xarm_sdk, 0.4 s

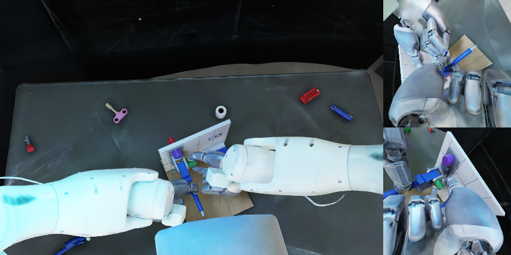R 381 34 161, 33 86 -40, 47 22 86, 29, tips -43 -77 198, -38 -111 197, -20 -77 98, -1 -80 91, 17 -86 81. L 310 35 157, 5 -85 -52, -22 50 -84, 9, tips -40 89 191, -41 106 191, -20 75 101, 1 78 94, 18 84 83. Camera 176 51 1037, 33 -2 -94, -6 -100 0
right.set_servo_cartesian([381.0, 33.6, 160.5, 114.9, -19.1, 150.5])
right.set_gripper_position(258)
right.move_thumb(-42.6, -76.6, 198.4)
right.move_index(-38.4, -111.0, 196.9)
right.move_middle(-20.3, -77.0, 98.0)
right.move_ring(-0.6, -80.1, 91.3)
right.move_little(16.9, -86.3, 80.9)
left.set_servo_cartesian([310.1, 35.5, 157.4, -121.6, -9.3, -171.2])
left.set_gripper_position(85)
left.move_thumb(-40.4, 88.8, 190.8)
left.move_index(-41.0, 106.2, 191.5)
left.move_middle(-20.3, 75.3, 100.7)
left.move_ring(0.6, 77.6, 94.5)
left.move_little(18.3, 83.7, 82.6)

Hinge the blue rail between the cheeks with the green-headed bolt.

right.set_servo_cartesian([380.7, 33.6, 160.2, 114.8, -19.0, 150.5])
right.set_gripper_position(280)
right.move_thumb(-42.5, -76.9, 198.3)
right.move_index(-38.3, -110.7, 196.8)
right.move_middle(-20.3, -76.9, 98.2)
right.move_ring(-0.6, -80.0, 91.3)
left.set_servo_cartesian([309.8, 35.3, 157.3, -121.7, -9.2, -171.2])
left.set_gripper_position(236)
left.move_thumb(-44.4, 82.4, 194.4)
left.move_index(-43.0, 111.6, 194.1)
left.move_ring(0.5, 77.7, 94.3)
